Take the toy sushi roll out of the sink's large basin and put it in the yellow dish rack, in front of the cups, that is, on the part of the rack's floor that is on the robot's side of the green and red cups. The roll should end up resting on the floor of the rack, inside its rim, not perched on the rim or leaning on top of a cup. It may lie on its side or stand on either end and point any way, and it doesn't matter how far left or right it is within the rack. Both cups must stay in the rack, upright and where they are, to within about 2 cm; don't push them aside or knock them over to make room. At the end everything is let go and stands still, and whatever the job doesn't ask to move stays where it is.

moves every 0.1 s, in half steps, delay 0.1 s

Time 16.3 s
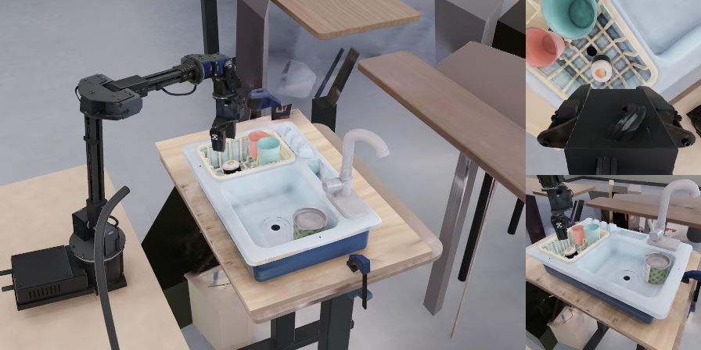C537 R481670513500600493528507596049

R498490501
R498492501
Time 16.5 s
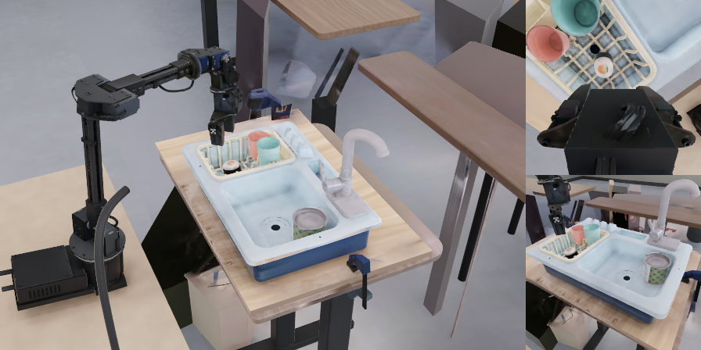C537 R481668513501600494528506596049

R501494502
R501494502
R500494500
hold
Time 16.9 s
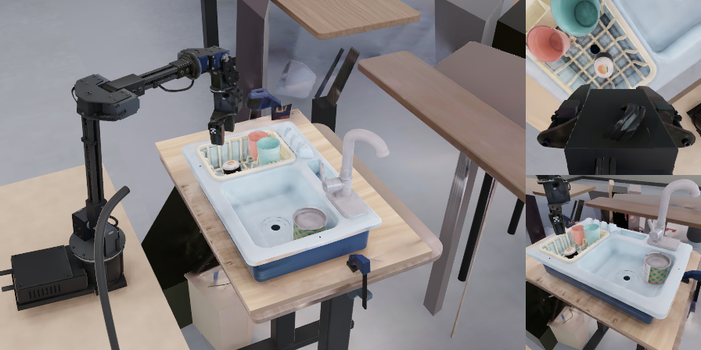C537 R481668513501600494528506596049

hold
hold
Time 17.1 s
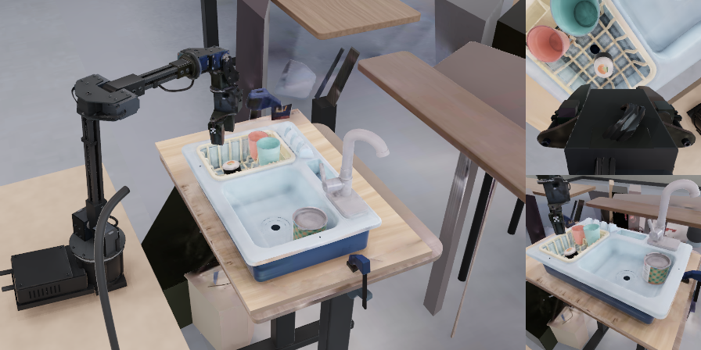C537 R481668513501600494528506596049

hold
hold
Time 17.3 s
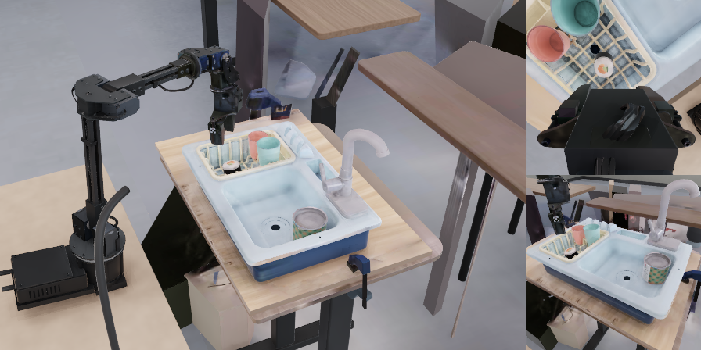C537 R481668513501600494528506596049

hold
hold
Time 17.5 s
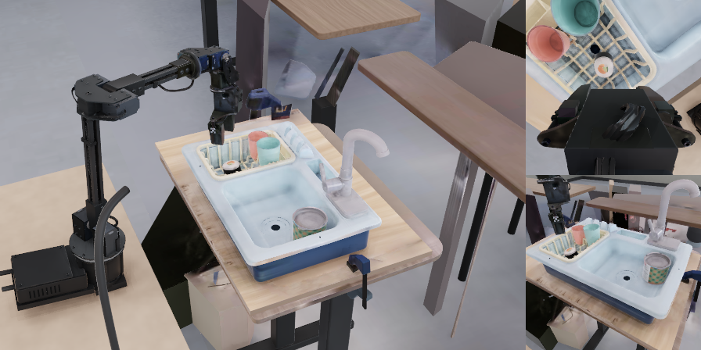C537 R481668513501600494528506596049

hold
hold
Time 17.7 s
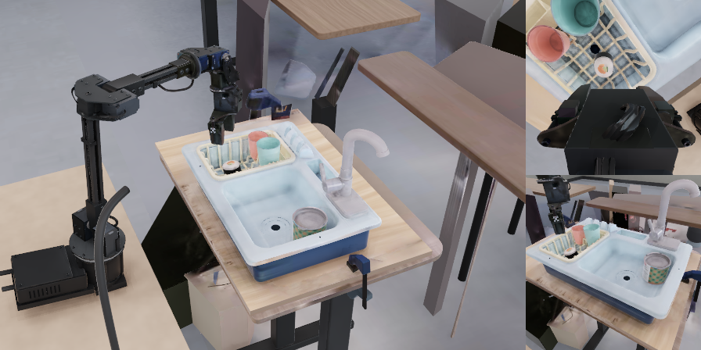C537 R481668513501600494528506596049

hold
hold
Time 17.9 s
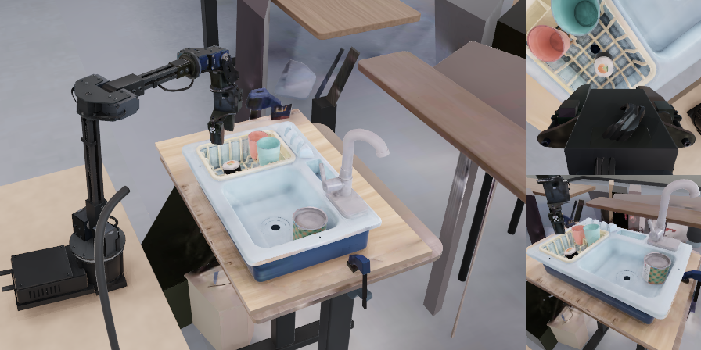C537 R481668513501600494528506596049

hold
hold
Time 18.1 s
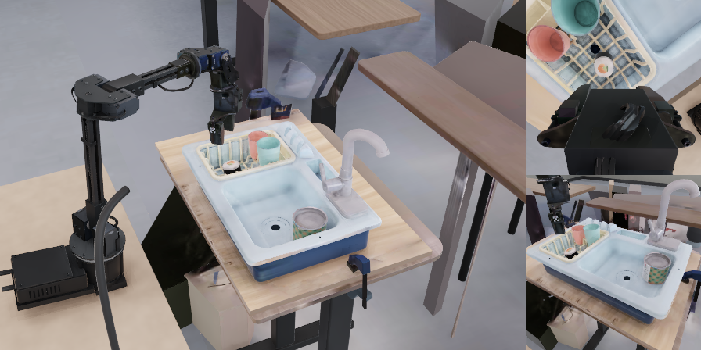C537 R481668513501600494528506596049

done
